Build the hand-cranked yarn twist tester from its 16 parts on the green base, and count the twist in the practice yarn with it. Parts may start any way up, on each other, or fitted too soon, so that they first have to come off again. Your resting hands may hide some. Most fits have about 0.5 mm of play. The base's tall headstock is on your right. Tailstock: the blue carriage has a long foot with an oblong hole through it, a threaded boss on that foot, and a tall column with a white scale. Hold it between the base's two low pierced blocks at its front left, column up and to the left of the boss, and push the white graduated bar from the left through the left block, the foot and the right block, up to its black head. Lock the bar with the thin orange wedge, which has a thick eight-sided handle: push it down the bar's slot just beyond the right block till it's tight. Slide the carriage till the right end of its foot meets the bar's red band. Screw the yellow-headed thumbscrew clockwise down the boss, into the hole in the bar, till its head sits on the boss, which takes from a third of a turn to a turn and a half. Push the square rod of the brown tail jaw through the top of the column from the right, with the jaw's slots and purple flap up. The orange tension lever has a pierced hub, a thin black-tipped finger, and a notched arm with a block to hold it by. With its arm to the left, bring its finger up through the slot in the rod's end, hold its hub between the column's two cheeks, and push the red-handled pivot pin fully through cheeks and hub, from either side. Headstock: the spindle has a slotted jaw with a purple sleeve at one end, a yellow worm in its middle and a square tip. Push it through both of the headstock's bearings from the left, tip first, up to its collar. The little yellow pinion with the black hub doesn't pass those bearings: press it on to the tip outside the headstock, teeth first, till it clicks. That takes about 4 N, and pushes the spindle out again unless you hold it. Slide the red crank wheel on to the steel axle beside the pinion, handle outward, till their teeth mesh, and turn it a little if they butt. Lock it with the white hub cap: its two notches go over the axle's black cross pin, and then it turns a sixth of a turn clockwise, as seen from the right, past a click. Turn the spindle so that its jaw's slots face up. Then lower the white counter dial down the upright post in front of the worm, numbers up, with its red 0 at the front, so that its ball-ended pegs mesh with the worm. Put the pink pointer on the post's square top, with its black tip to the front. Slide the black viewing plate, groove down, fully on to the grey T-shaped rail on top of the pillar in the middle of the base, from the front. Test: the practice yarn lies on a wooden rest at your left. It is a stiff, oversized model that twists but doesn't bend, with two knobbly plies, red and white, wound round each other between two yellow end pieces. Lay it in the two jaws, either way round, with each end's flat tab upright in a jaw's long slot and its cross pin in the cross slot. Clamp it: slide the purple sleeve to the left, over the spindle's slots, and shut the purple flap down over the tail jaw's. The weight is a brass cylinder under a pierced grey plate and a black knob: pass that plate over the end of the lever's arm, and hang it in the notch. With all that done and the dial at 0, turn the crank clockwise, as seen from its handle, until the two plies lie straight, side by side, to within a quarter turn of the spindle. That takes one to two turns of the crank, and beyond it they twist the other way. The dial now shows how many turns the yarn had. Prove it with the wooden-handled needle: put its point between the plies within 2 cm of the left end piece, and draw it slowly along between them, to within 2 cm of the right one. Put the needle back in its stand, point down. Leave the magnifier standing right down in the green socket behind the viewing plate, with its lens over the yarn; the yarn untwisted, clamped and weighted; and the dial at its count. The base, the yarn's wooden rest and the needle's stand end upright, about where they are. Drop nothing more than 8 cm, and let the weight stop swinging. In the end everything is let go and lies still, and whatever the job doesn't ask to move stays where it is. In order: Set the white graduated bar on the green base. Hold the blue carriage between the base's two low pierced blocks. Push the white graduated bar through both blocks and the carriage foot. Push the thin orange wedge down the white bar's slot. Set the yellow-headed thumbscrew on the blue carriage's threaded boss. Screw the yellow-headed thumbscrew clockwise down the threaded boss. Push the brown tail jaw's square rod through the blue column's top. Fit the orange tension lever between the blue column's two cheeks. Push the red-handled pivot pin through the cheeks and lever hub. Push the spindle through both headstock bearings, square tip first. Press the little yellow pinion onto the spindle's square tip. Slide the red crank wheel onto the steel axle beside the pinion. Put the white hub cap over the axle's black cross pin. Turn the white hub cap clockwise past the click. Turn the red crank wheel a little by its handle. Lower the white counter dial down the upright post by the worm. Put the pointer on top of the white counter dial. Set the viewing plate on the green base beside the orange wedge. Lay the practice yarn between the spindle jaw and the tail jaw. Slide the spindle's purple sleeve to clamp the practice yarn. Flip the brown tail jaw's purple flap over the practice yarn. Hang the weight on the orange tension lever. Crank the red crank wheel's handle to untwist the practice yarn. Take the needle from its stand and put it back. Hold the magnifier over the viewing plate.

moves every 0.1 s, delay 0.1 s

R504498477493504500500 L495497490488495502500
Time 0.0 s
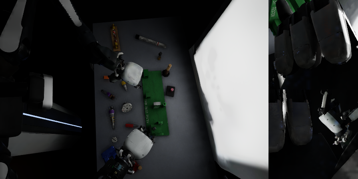C573 R496676250469588535426501433095 L487682318474585454596517478094

R510496454486508500500 L490493479476492505500
R512492440484512501500 L486489480473492507500
R511490437485513500500 L484486483473492508500
R507489436486514500500 L482482485473492509500
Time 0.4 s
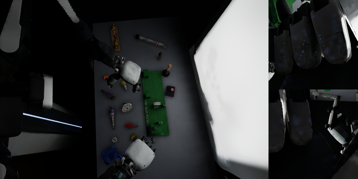C573 R496676235468592524420488441095 L484678309476561425597519485094

R502489435486516502500 L481479486474493511500
R496489435487517503500 L479476489475494513500
R492489437488517503500 L477474490475494514500
R485490439489517504500 L476472492476493516500
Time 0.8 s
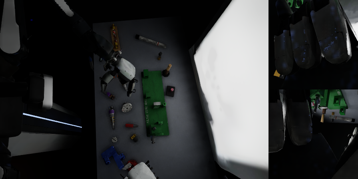C573 R496673211468594511412474460095 L477668302480522405594531488094

R481490440490518506500 L475471495477494517500
R488493462494512503500 L476469497478493520500
R497496484498505500500 L477469499479494521500
R502498497 L478471503482495522500
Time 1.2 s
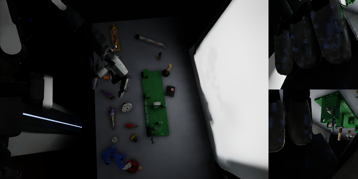C573 R490670193463593506408465481095 L469656299492482402585550484094

R502499500 L478473505484496523500
R503499500 L479476507486495523500
R503499500 L480476507487494524500
L483478508488493526500
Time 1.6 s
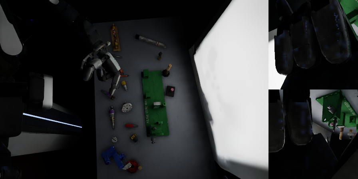C573 R490670193463593507408465481095 L463644301514457411566571476094

L484481509489494526500
L487485510491493527500
L489487510492492528500
L489491510494492528500
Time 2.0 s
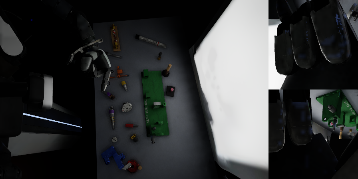C573 R490670193464593507408466481095 L459636305544453423537587468094

L489493511494492528500
L489497511496492528500
L491500511497490530500
L489503511499491528500
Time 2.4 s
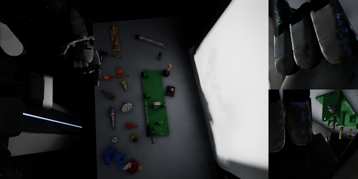C573 R490670193464593507408466480095 L457633310571472436503593463094

L489505511500490528500
L491503506501495516500
L494500501501501503500
L497498498
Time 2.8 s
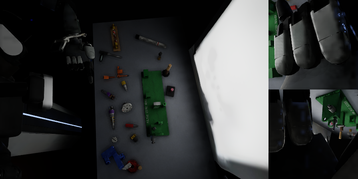C573 R490670193464593507408466480095 L454635313583495445480590461094

L498499498
L497500498
L498500499
hold
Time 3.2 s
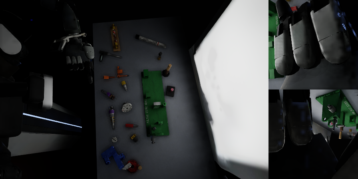C573 R490670193464593507408466480095 L454635313583494444480590461094

hold
hold
hold
hold
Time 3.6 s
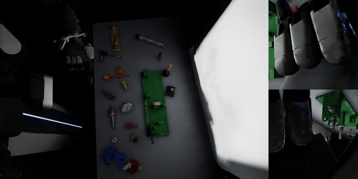C573 R490670193464593507408466480095 L454635313583494444480590461094

hold
L514514518508502499460
L527527537515505497460
L538531547521507493460
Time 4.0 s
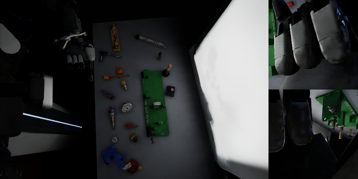C573 R490670193464593507408466480095 L456638317581498442479592468075

L540532547524508493471
L538529544526511492483
L538529543528510493493
L537528541530510493500
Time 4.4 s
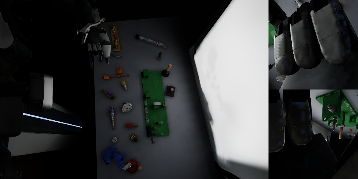C573 R490670193464593507408466480095 L470652336575514436486599505039

L535527539530511493500
L534527537530511494500
L533527537530510494500
L533528536530510493500
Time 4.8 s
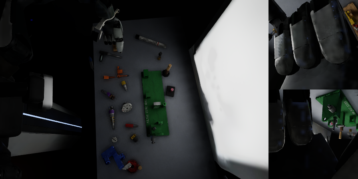C573 R490670193464593507408466480095 L482663353568535436498588547038

L532528536530511493500
L532530537531511493500
L532531537531511494500
L532533538530512495500
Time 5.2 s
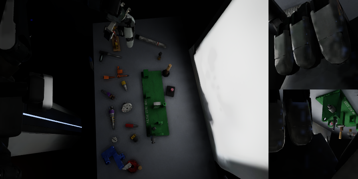C573 R490670193464593507408466480095 L495674369565554447514560579038

L534534539530512495500
L534536541529511495500
L534538541527511496500
L534539542523510498500
